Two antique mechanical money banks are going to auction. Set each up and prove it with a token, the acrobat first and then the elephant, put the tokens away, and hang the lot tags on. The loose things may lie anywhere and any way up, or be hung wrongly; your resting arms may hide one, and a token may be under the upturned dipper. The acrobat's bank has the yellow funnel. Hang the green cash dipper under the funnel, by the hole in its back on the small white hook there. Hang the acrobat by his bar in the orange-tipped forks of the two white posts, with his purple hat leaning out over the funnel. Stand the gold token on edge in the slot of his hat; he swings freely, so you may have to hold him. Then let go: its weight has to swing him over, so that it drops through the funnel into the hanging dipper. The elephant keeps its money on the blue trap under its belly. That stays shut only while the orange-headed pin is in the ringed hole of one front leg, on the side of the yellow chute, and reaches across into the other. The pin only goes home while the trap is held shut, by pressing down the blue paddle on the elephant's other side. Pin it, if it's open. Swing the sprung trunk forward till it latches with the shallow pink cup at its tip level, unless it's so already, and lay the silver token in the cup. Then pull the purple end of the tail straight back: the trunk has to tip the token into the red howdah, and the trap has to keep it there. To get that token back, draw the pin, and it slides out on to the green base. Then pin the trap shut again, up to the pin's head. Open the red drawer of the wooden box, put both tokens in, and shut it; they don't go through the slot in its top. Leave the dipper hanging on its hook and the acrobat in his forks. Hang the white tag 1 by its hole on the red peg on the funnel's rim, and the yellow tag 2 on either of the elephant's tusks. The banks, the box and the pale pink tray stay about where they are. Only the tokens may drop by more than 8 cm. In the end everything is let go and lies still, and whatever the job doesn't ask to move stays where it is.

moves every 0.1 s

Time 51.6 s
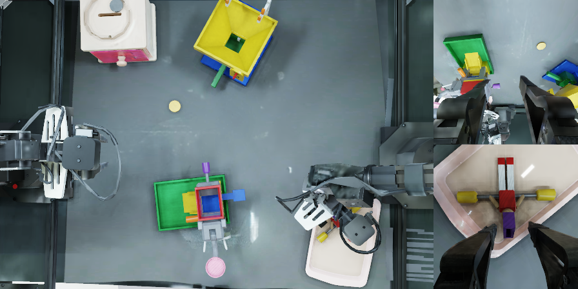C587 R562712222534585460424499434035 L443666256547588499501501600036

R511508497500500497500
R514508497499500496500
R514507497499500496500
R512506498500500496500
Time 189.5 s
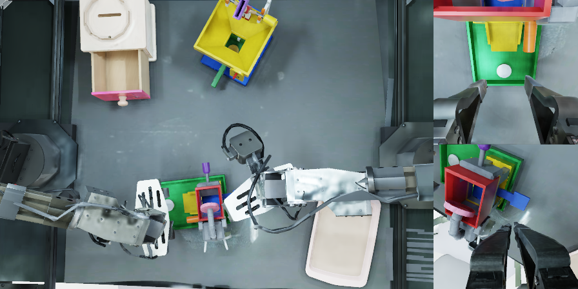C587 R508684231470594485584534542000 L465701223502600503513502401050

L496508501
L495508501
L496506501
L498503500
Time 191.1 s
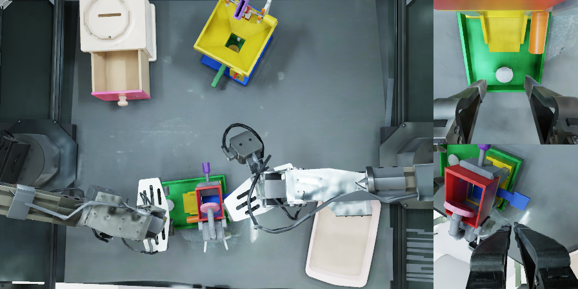C587 R508684231470594485584534542000 L464709223502600502512502401050

L500515501
L500515501
L499513501
L500510501
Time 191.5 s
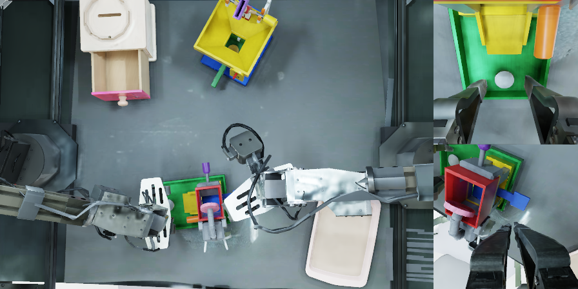C587 R508684231470594485584534542000 L464714223502600502512502401050

L500509501
L500507501
L500506501
L500507501
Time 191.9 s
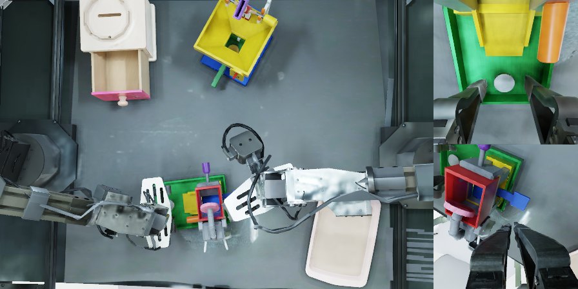C587 R508683231470594485584534542000 L464716223502600502512502401050

L500506501
L501503501
L500502501
hold
hold
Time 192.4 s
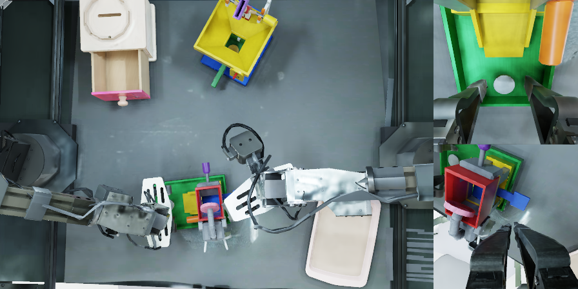C587 R508683231470594485584534542000 L464717223502600502512502401050

L500501501501500500460
L500501501501500500460
L500501500500499500462
L499501500500499500472
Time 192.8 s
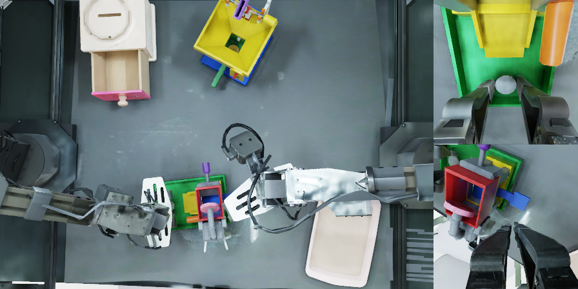C587 R508683231470594485584534542000 L464717224502600502512502401028

L499501501500500500472
L500501500500500500472
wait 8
L500487501
L500473501
L497462512500495499490
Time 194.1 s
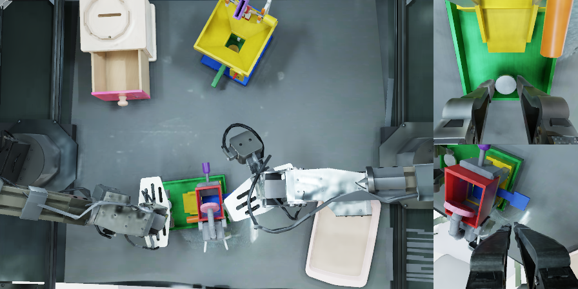C587 R508683231470594485584534542000 L462714224500600503512503401028

L497457522500491498490
L494463533500487498490
L492471539500486499490
L489476540500486499490
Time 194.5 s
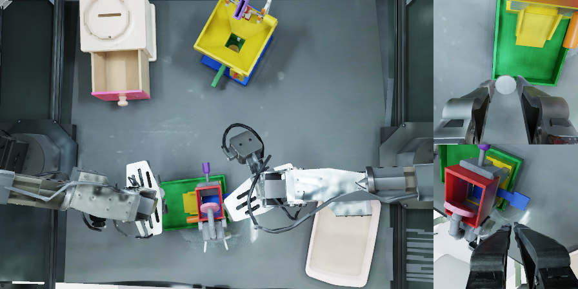C587 R508683231470594485584534542000 L460703234501600503525502403028

L492483528500490499490
L492484528500490499490
L491483532500489500490
L490481539500486500490
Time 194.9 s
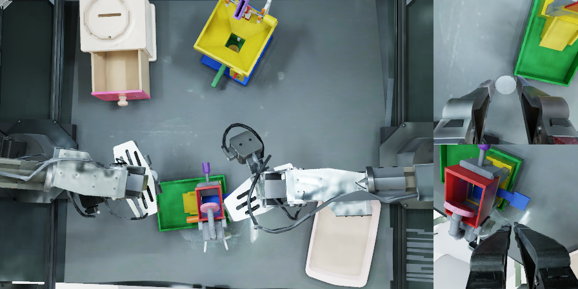C587 R508683231470594485584534542000 L457698244501600503537502407028

L493485529500490500490
L493487529500490499490
L491487532500489500490
L489485540500487500490
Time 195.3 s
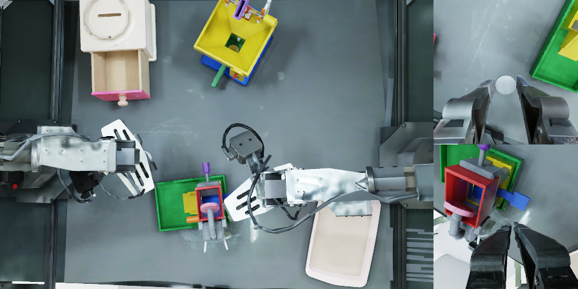C587 R508683231470594485584534542000 L454694255501600503549502413028

L492489530500490500490
L491490530500490499490
L490490532500489499490
L487489540501486500490
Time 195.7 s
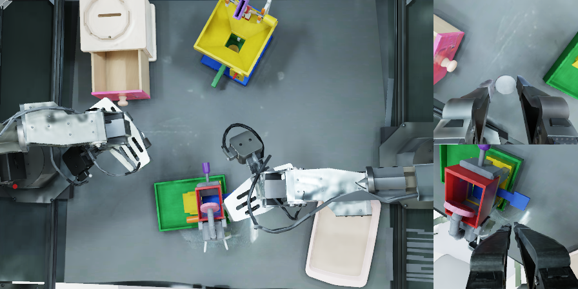C587 R508683231470594485584534542000 L450691266501600503560502420028

L490492530500490500490
L490493530500490500490
L489493534501489499490
L487492541501486499490
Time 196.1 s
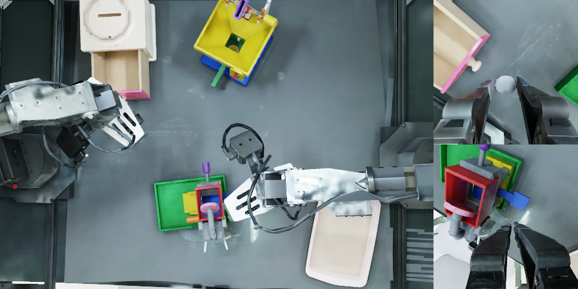C587 R508683231470594485584534542000 L446690277499600503570502429028

L491493531501490499490
L491493531501490499490
L491493534501489499490
L489493538501488499490
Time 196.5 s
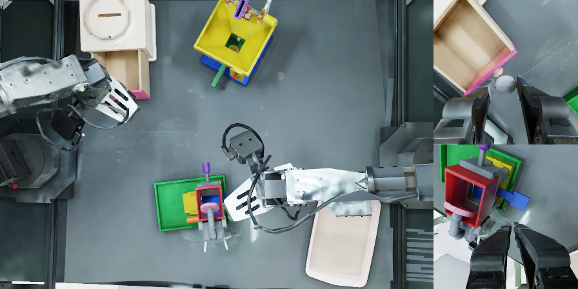C587 R508683231470594485584534542000 L442689287499600503579503439028

L491494533501490499490
L493495527501492499490
L496495523501493499490
L497495521501494499490
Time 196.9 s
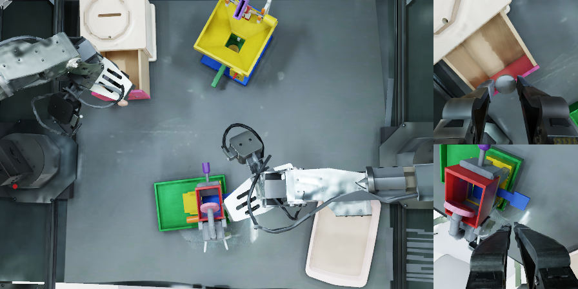C587 R508683231470594485584534542000 L439689294499600503584502446028

L498495518501495499490
L499495516501496499490
L499495513501497499490
L499495513501497499490
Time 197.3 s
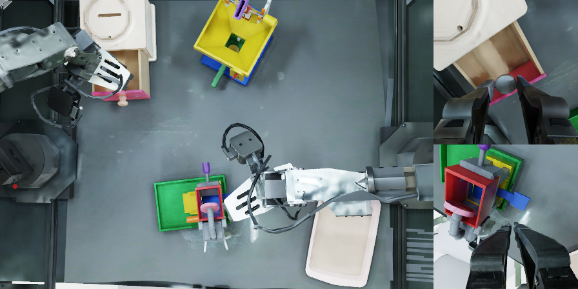C587 R508683231470594485584534542000 L437689299499600502587502451028

L499495513501497499490
L499495513501497499490
L500495510
L501495508
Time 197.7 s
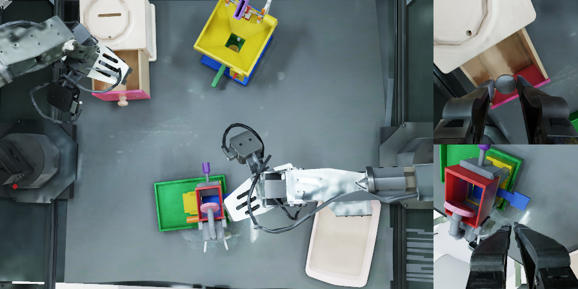C587 R508683231470594485584534542000 L436689301498600502588502453028

L502495506
L502495506
L502494506
L501495505
L502495505
L502495505
L502495505
L502495505
L502495505
L502495505
L502495505
L501496503
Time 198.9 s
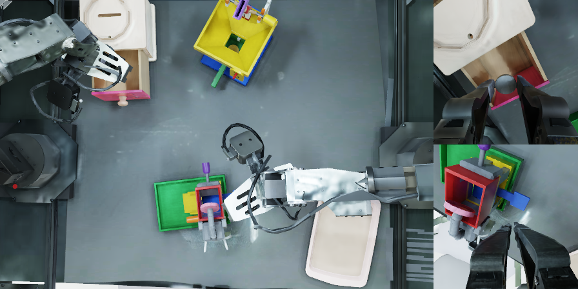C587 R508683231470594485584534542000 L437688302499600503589502454028

L500497502
L500498502
L500498502
L500498501
L500498502
L500498502
L500498502
L501498501
L501498501
L500498501
L500498501
L500509501
L501521501
L499528500
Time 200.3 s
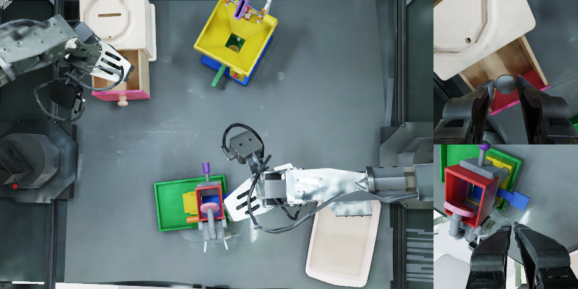C587 R508683231470594485584534542000 L437690303500600504589502454028

L498527499
L497524498
L496516498
L496514499
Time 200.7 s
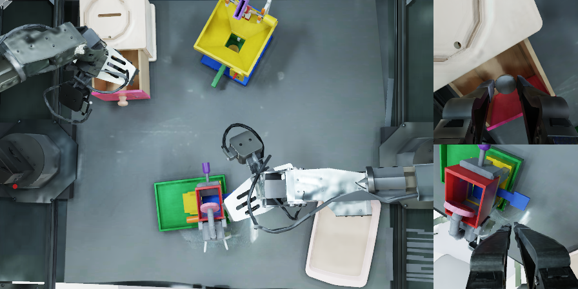C587 R508683231470594485584534542000 L438698303500600504589501454028

L496513498
L496513498
L496512498
L496512497
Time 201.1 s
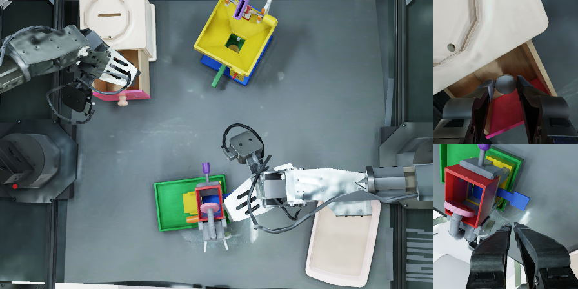C587 R508683231470594485584534542000 L438701303500600504589501454028

L497512498
L496511498
L496508498
L496505498
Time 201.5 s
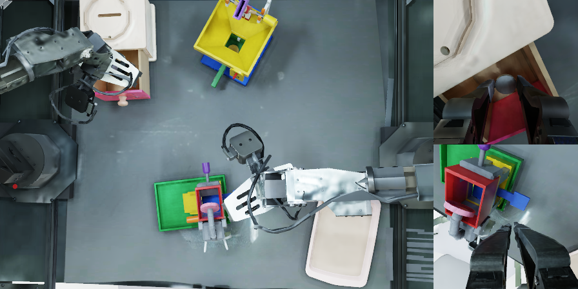C587 R508683231470594485584534542000 L438704303500600504589501454028

L496503497
L496503497
L496503498
L496503497
L496503497
L496503497
L496503497
L496503497
L496503497
L496502498
L496502498
L496502497500500501514
L496503498500500501510
L496503497499500501508
